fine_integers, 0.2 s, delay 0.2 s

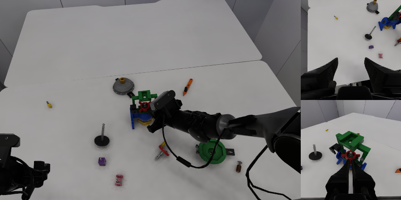R 418 -3 90, 66 56 -51, 65 -76 0, 4. L 221 318 173, 49 -6 -87, -11 -99 0, 72. Camera 14 44 688, 60 -6 -80, -10 -99 0
41797,-294,8968,-23160,-8479,-13203,413,22140,31816,17318,30024,-1644,7981,7221

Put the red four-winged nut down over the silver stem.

41816,-173,8476,-23139,-8461,-13235,0,22141,31812,17320,30024,-1644,7981,7284
